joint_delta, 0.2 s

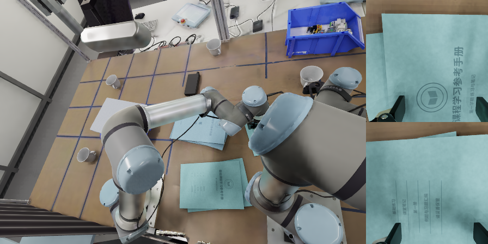R joints 61 -81 132 -135 -83 -39, 416 -414 22, -3 15 -99, 17 -97 -16, 88. L joints -136 -129 -89 -44 85 -56, 389 -249 24, 4 -16 -99, 17 -97 17, 87. Camera 4 -215 927, 39 37 -84, 15 -93 -34

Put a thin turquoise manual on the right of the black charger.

R488503491505499489500 L505510481509499505499
